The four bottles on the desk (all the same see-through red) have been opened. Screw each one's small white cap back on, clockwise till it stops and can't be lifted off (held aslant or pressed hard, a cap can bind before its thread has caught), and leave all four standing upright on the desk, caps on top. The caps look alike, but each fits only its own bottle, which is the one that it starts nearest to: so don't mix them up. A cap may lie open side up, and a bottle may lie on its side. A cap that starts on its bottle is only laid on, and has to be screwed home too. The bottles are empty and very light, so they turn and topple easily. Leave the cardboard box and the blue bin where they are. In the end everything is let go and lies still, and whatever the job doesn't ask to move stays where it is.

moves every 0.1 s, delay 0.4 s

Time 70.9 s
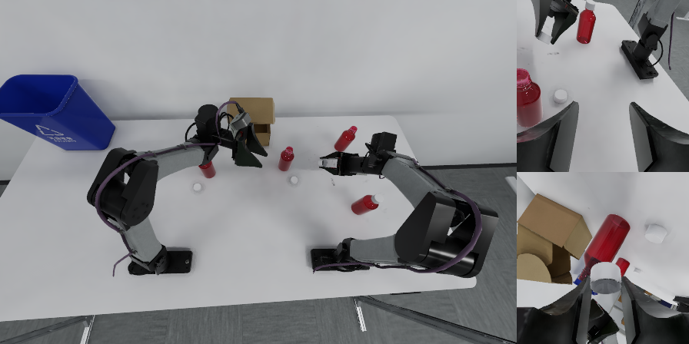C564 R564651336450574546494550414031 L508627325594501467468472409054

R462456498528487513500
R460454495529485514500
R463452494531484514500
R465451492532484514500
R467450489532483513500 L501500499
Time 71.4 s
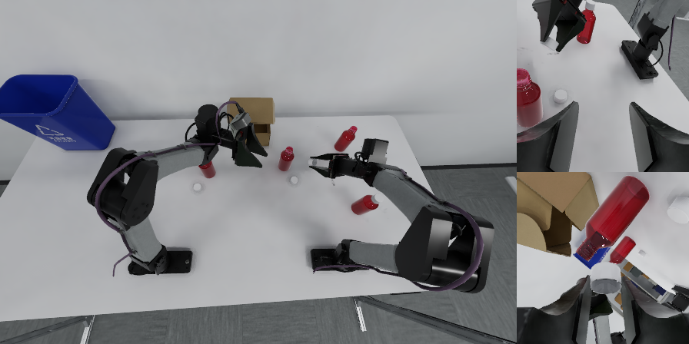C564 R552646333437558552495563423031 L508627325594501467468472409054

R469450487533483513500
R472451485533483512500 L509500496
R476455484532483511500 L515500494
R484462488527487508500 L515500495
R488468490523489506500 L516500497
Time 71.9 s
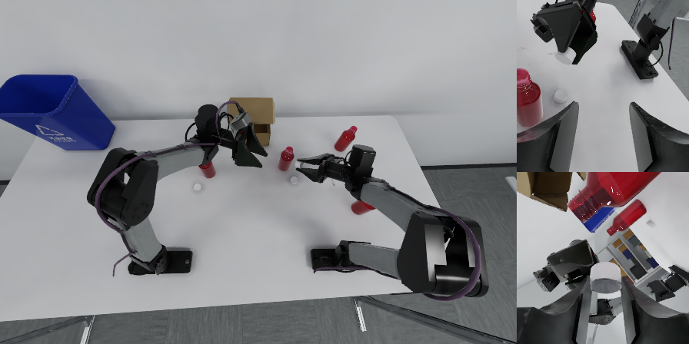C564 R538640328420534549495578437031 L508627325594501467468472409054

R492473490521492505500 L514501499
R492476490519492504500 L515502500
R493480491516493503500 L514503499
R494480493515494503500 L513504500
R496482493514495502500 L510505502
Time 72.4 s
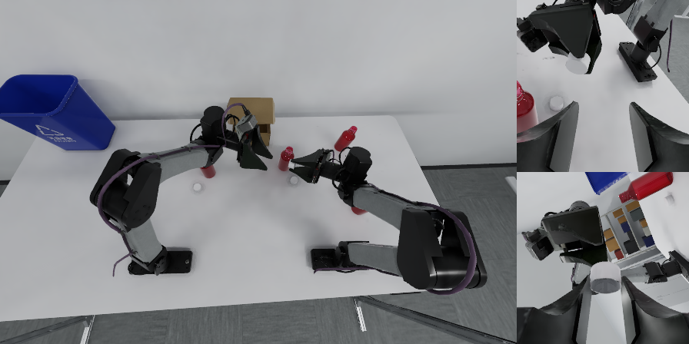C564 R530632323410514541494589456031 L512626322594501465466473410054

R497484493513496502500 L509505502
R496485493513496502500 L509504502
R496485493512496502500 L510504501
R497486495511497502500 L508504501
R499486496510498501500 L506505502
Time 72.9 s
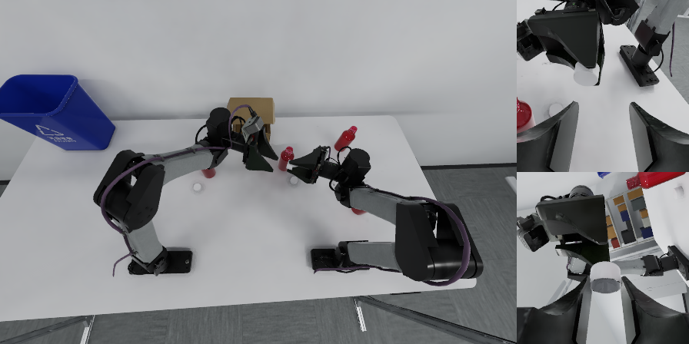C564 R528630321407507536493593464031 L517626321594501465466474409054

R499487497509498501500 L503505503
R499488497508499501500 L502505503
R499489498507499501500 L502505503
R499489498507499501500 L502505503
R500491498506499500500 L502504502
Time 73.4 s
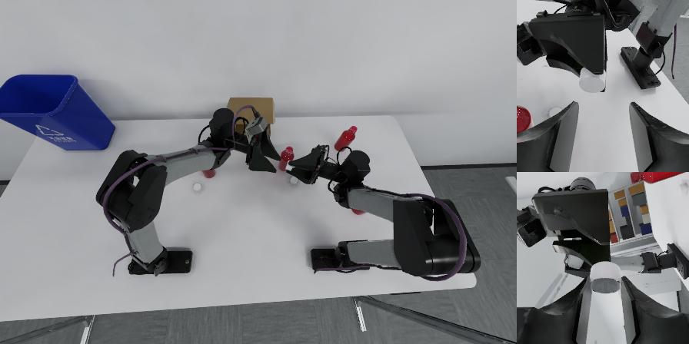C564 R528629319406504533493595469031 L519626320594501465467474409054

R500493499504500500500 L501502502
R500495500503500500500
R500495500
R500495500
R500496500
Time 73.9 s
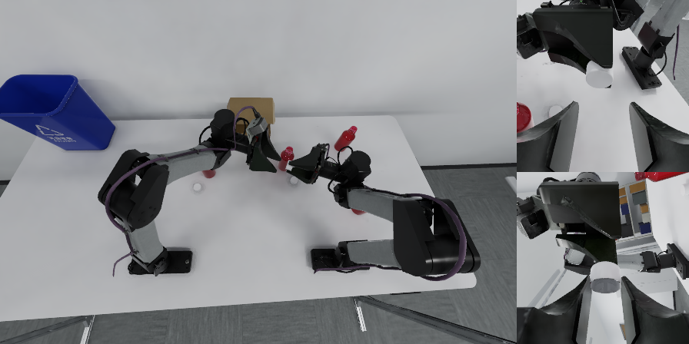C564 R527627319405502532492596472031 L519627321594501467468472409054

R500496500
R500498500
hold
hold
hold
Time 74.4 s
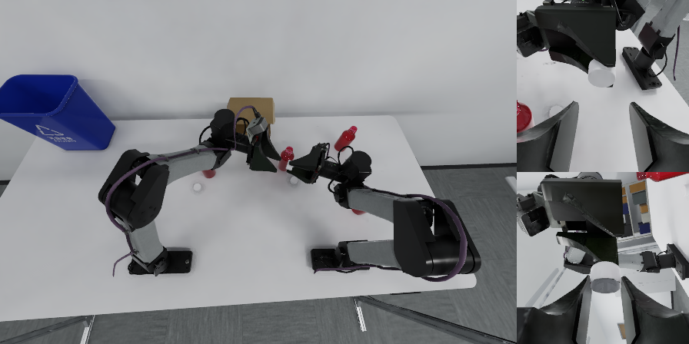C564 R527626318405501532492596474031 L520627321594501467468472409054

L504499499
L507498498
L513496496500501500494
L516496495500500500494
L515497496
L509501498
L507502499498499502500
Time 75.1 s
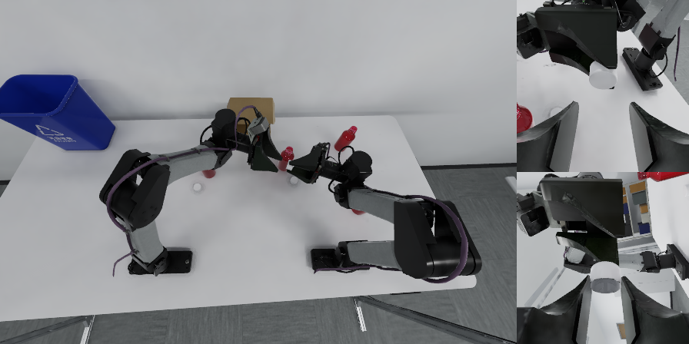C564 R527626318405501532492596475031 L521626321594501466468473409053

L507503500497499502500
L508503498497499502500
L508504497497499502500
L506504498497499502500
L505503499497499502500
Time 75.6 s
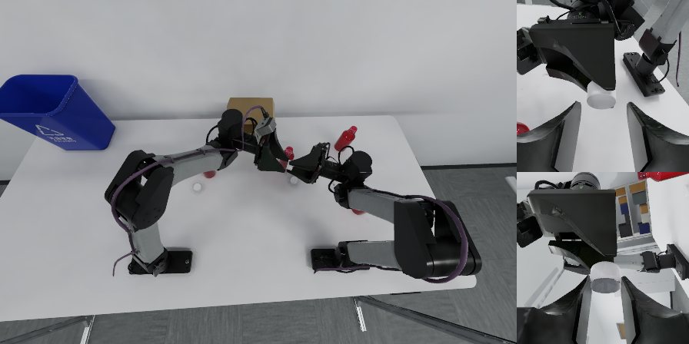C564 R527626318405501532492596475031 L526624319594500466467476409049

L505503499497499502500
L504503499497499502500
L503503499497499502500
L501503500497499502500
L500503500498499502500
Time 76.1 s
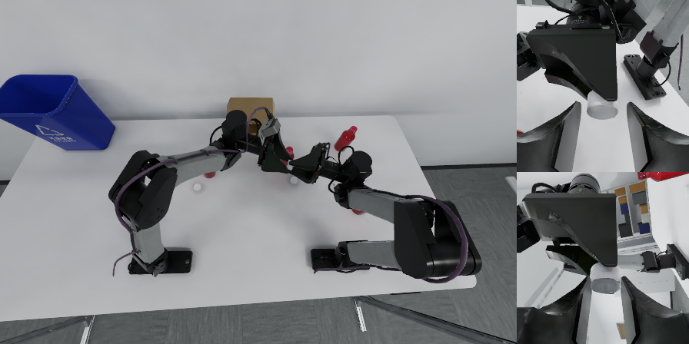C564 R527626318405501532492596475031 L529624318594500466467476409049

L500503500
L500503500
L500503500
L499502500
L499501499499500501469
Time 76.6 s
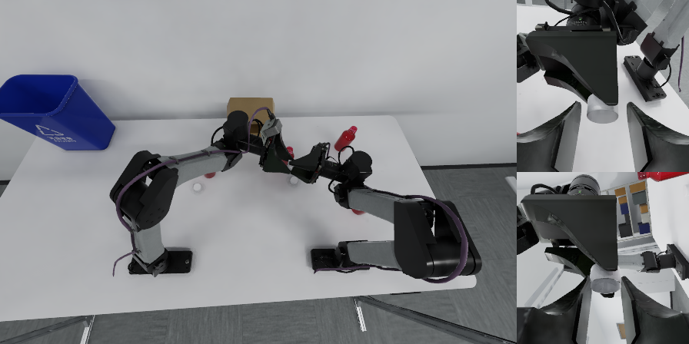C564 R527626318405501532492596475031 L530624318594500466467475409049

L500500499499500501469
L500499500500500500482
L500499500500500500488
L500499500500500500488
L500499500500500500488
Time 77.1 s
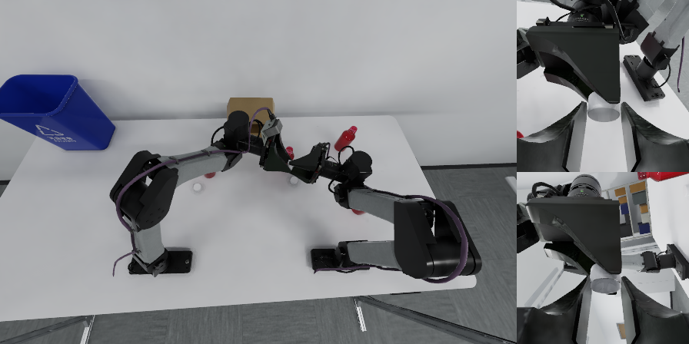C564 R527626318405501532492596475031 L530625318594501467468472409033

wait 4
R500499501500500500526
R500499501500500500526
R500500500500500500518
hold
hold
hold
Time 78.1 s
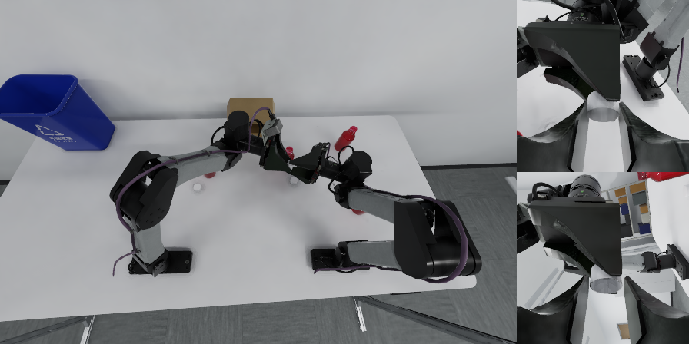C564 R527626319405501533492596475046 L530625318594501467468472410031

R506501497 L495499501
R511501495 L491499503
R524502495501501498500 L482499506499499500490
R536503496503502497500 L473498509497498502490
R541506502506504494507 L468497509493496504490
R540509507509504492507 L466494506489495506490
R532508508509503492505 L471492500488496505490
R533507511511504491505 L474491496486496506490
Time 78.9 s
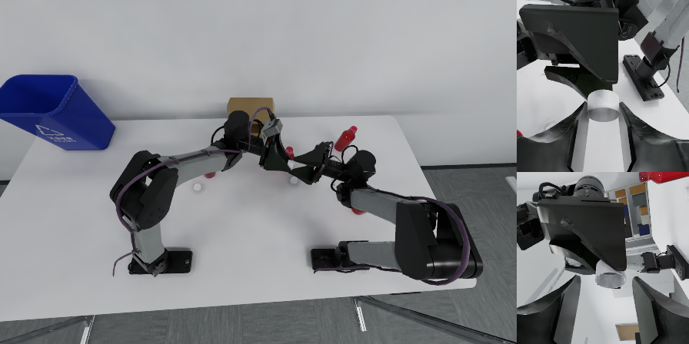C564 R531625319406501534492597476056 L529626319595501467469471409031

R535508512511505490505 L474494497483495507490
R536509512511505490500 L474496499483494508490
R538511511511505489505 L473496500482492508490
R538514510511505490505 L473496500481491509490
R538515509509505491500 L475497499481491508490
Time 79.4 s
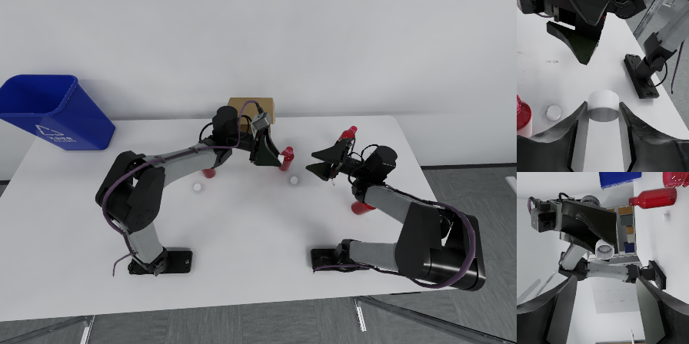C564 R546626325410504544499599488065 L521624322597503474477461411031

R539517508509505491500 L475497500481490508490
R540516507510505490500 L474499500481490508490
R539515505510505490500 L475499500481490508490
R539516504510504490508 L475499500481490508490
R539517504511503490508 L475499498480490508490
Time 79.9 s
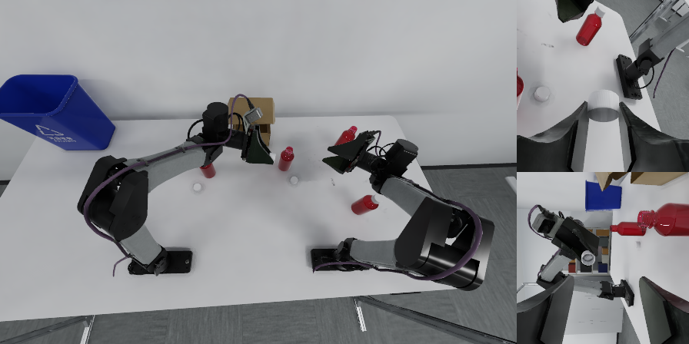C564 R562628333418509556513599504070 L514622323598507481488444418031

R538517504511503491505 L475500497481490507490
R538518503511503491500 L474500497480490507490
R538518503512502490500 L474500497480489507490
R537516504512501490500 L475500497481490506490
R537518505513500489500 L475501496481489506490
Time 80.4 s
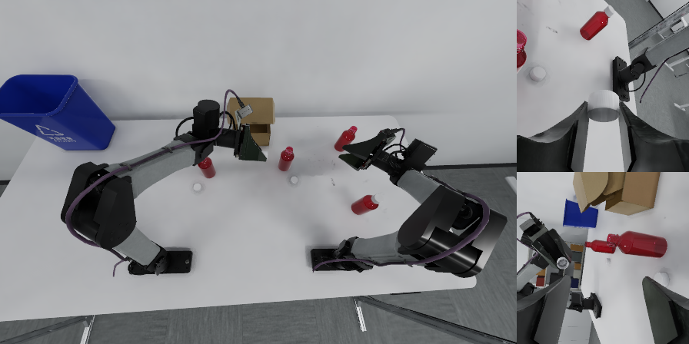C564 R579632338426513566530594516077 L508621324599513491503429429031

R535520505513500489500 L475501496480489506490
R531520504512499490500 L476501496481490506490
R530522506512498489500 L475501496480489506490
R530524509514497488500 L474501495479488506490
R525522507512497490500 L476500494482489505490
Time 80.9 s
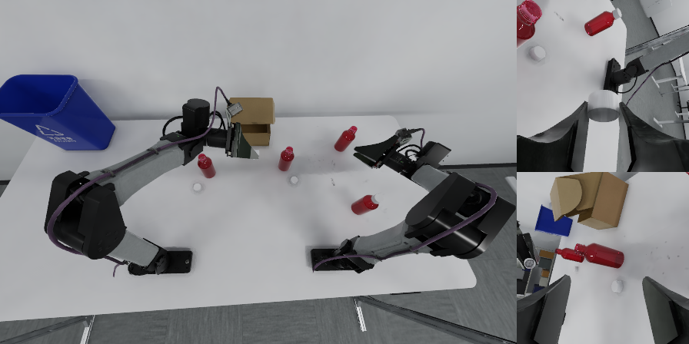C564 R595638343432514572547584527077 L501620325598519500516418445031

R521525509513495490500 L475500494481488505490
R520527513514494489500 L474502493479488505490
R516522511512494492500 L477503493481490504490
R510526513513493492500 L476504493480488504490
R506527517514491491500 L475503492478487505490
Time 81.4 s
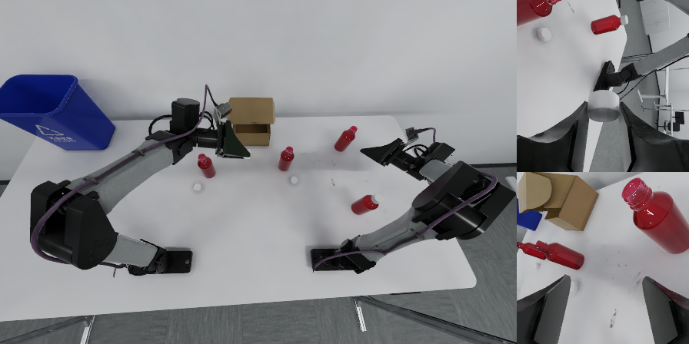C564 R608646349435516574562568539077 L494620325596527509528411465031

R503522514512492494500 L478502492482489504490
R496524517512490495500 L476501492481488504490
R490526519513489495500 L475501491479487504490
R489524519512489496500 L471501491477484504490
R488522513510491498500 L470500491476483504490
